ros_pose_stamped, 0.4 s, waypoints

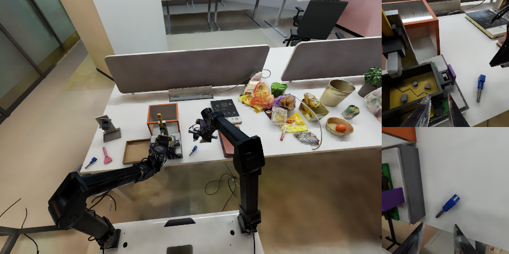R 417 -126 95, 13 42 -90, -5 -90 -43, 33. L 373 25 132, 84 -30 -46, -33 -94 2, 23. Camera -89 -68 831, 64 -3 -77, -9 -100 -3
right_pose: {position: {x: 0.4169, y: -0.1261, z: 0.0947}, orientation: {x: -0.974, y: 0.041, z: -0.060, w: 0.217}}
right_gripper: {position: 0.0333}
left_pose: {position: {x: 0.3735, y: 0.0248, z: 0.1325}, orientation: {x: 0.842, y: -0.141, z: 0.512, w: 0.095}}
left_gripper: {position: 0.0227}

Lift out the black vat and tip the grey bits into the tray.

right_pose: {position: {x: 0.4193, y: -0.1271, z: 0.1144}, orientation: {x: -0.940, y: -0.109, z: -0.131, w: 0.296}}
right_gripper: {position: 0.0342}
left_pose: {position: {x: 0.3989, y: -0.0213, z: 0.1089}, orientation: {x: 0.857, y: 0.013, z: 0.515, w: -0.006}}
left_gripper: {position: 0.0223}
